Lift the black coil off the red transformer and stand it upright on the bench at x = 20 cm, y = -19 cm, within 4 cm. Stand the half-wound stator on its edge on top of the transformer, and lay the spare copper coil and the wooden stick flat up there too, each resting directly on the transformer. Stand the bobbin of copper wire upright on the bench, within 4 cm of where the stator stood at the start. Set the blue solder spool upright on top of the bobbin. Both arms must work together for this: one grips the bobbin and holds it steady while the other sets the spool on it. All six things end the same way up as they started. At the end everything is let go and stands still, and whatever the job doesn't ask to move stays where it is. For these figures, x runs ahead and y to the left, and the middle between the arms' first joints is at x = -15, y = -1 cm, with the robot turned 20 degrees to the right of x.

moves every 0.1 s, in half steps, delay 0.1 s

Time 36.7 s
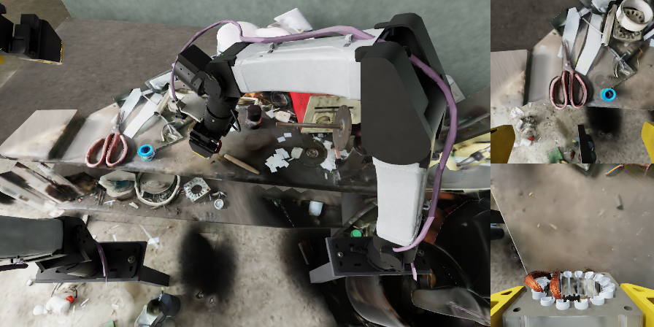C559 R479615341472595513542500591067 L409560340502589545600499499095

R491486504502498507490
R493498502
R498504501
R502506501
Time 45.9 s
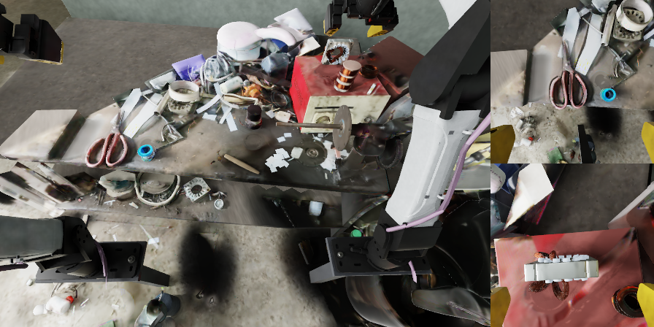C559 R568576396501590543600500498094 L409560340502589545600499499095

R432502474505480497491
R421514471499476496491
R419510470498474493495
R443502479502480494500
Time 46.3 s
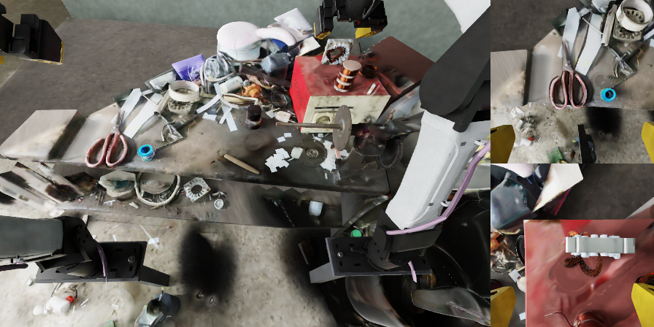C559 R556578391497591542600500509086 L409560340502589545600499499095

R446500476500480494494
R444502469498480493494
R431506463496476491500
R445508467496480493500
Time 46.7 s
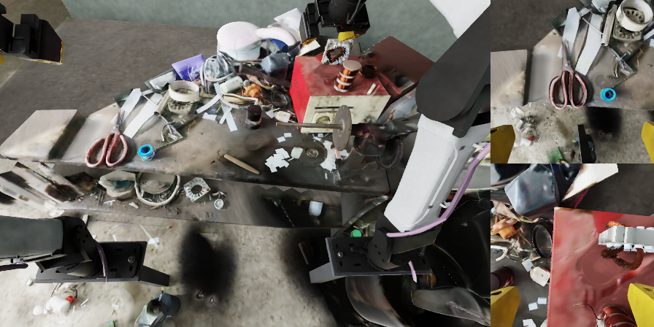C559 R546578387494591541598498519080 L409560340502589545600499499095

R446510463494480492493
R447510459494480492493
R438512453492476492500
R449510460494480492500
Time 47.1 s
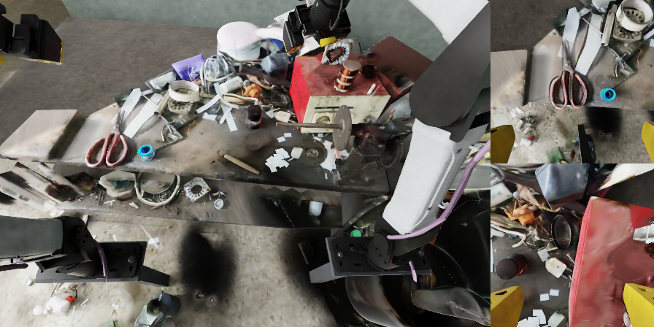C559 R536579382492592538596496529074 L409560340502589545600499499095

R449514458492478492493
R450520454492478492493
R441526447490474489500
R455522457492480492500
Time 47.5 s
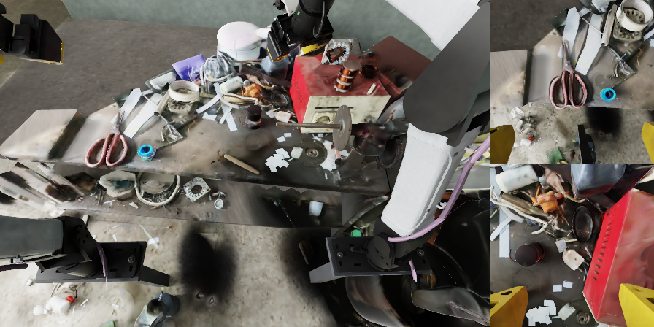C559 R526582376491594534592495539067 L409560340502589545600499499095

R454524455494478492493
R456532453492478490493
R450538446492474490500
R457524460496478493500
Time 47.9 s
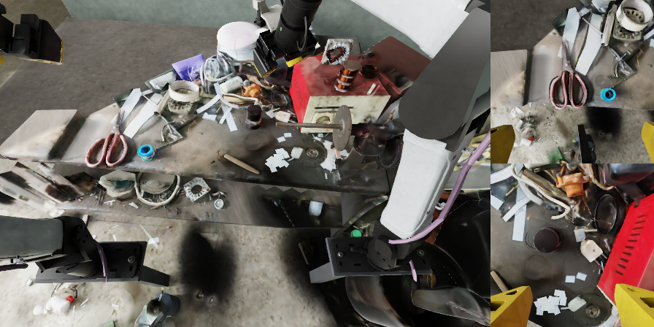C559 R518586368491595528587494549061 L409560340502589545600499499095

R459530458497476495493
R461532459497476495493
R455544449496472493500
R460530463497478495500
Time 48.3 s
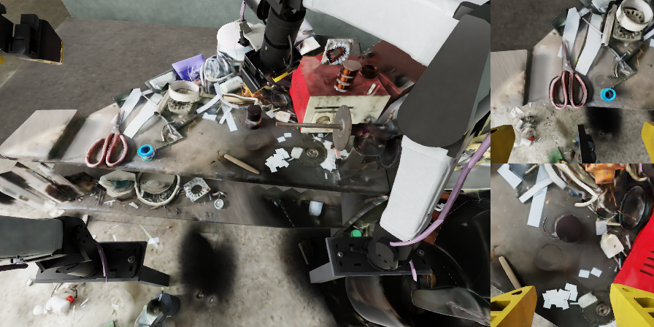C559 R512592361491597524581493559054 L409560340502589545600499499095

R461534459499476498493
R464540457499476498493
R464552449495474495500
R457554443495472497494
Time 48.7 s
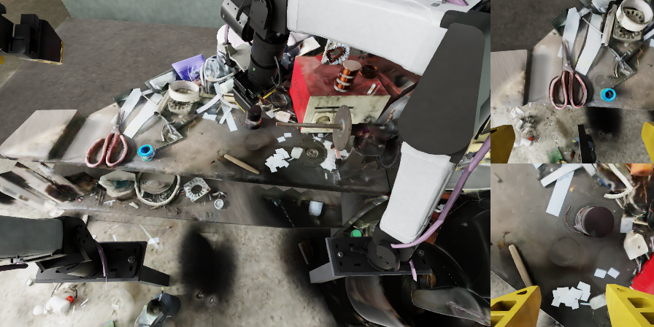C559 R506599353492598520574492567048 L409560340502589545600499499095

R457556443497470497494
R464556447497472497500
R474536464498480499500
R476526473499482502493
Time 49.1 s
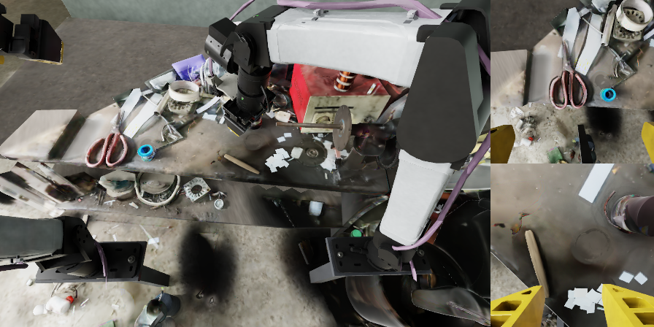C559 R501608345493598517564491576042 L409560340502589545600499499095

R477524475499484502493
R481528470498484499500
R481526468496484499500
R484524473496486499500
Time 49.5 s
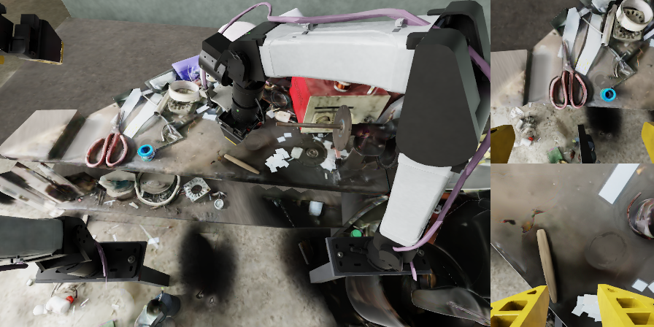C559 R498611342492598517560491580036 L409560340502589545600499499095

R489522479496488499500
R493522480496490499500
R493522480494490498500
R492522477494490498500
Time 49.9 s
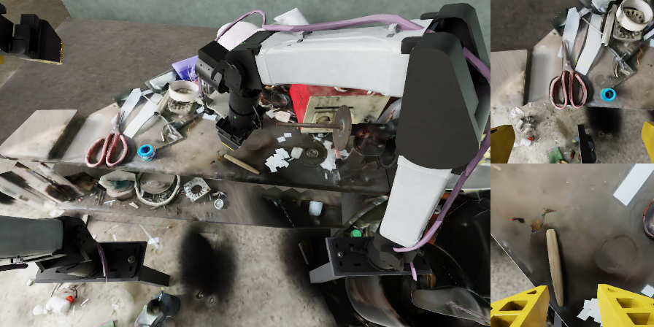C559 R497613340491598516558492581036 L409560340502589545600499499095

R490522477495488497500
R493522480495490497500
R498520485495492497500
R501520488495494497500
